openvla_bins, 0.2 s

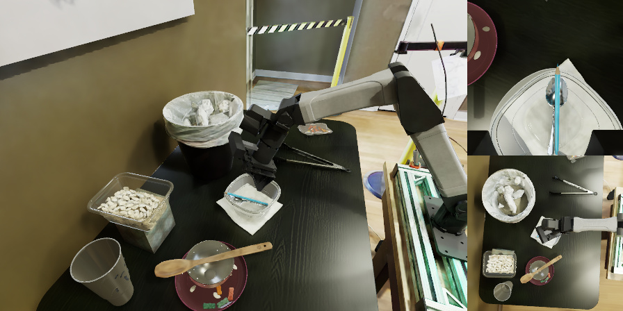R 78 89 720, -41 78 46, -16 -56 81, 30. Camera 637, -4 -79 -61

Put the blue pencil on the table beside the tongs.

119 132 135 130 123 133 102
